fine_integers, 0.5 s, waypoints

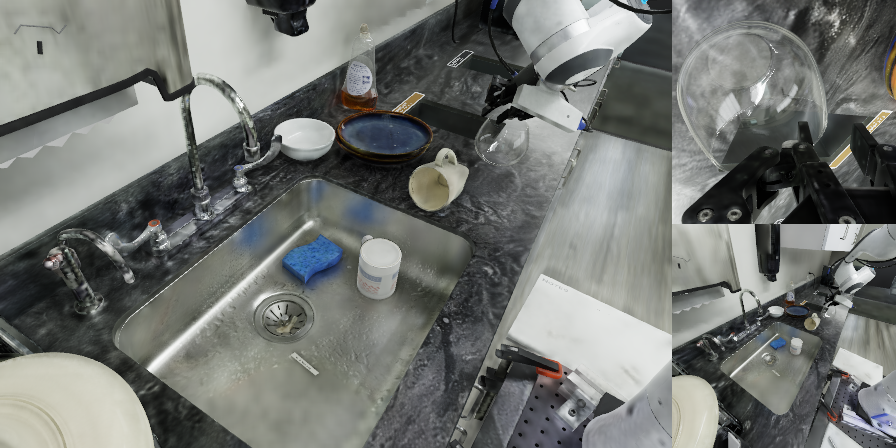R 452 -501 115, 54 -25 -81, 79 49 37, 35. Camera 202 447 554, 43 -62 -65, -79 -60 5
45213,-50120,11506,13281,21344,1040,3468

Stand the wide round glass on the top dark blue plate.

45787,-50092,9107,13073,21268,1038,3406
